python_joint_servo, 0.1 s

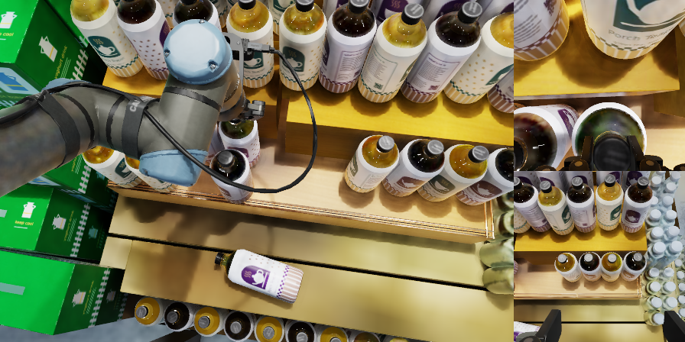R joints -74 -55 -110 -78 84 15, 380 -365 703, 48 1 -88, 0 -100 -2, 88. L joints -99 -115 -110 -32 93 -9, 589 86 318, 25 0 -97, -1 -100 0, 31. Camera 271 -47 953, 31 11 -95, 15 -99 -6
right.servo_j([-1.287, -0.966, -1.920, -1.359, 1.468, 0.258])
right.gripper.move(0.088)
left.servo_j([-1.736, -2.008, -1.917, -0.561, 1.624, -0.157])
left.gripper.move(0.031)

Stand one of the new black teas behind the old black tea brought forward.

left.servo_j([-1.737, -1.993, -1.919, -0.574, 1.625, -0.158])
left.gripper.move(0.058)
